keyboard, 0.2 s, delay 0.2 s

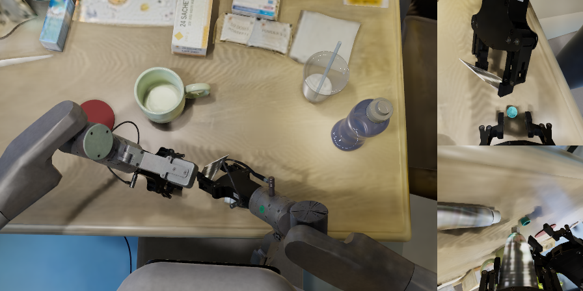R -8 1035 150, -61 65 46, -79 -44 -43, 50. L -82 1062 146, 55 82 -14, -30 4 -95, 31. Camera 1109, 0 98 20, 100 0 0

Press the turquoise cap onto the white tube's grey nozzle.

R> a15 r6 s5 i7 q9 l4 x40 L> a22 r2 s7 k4 q6 l10 x8
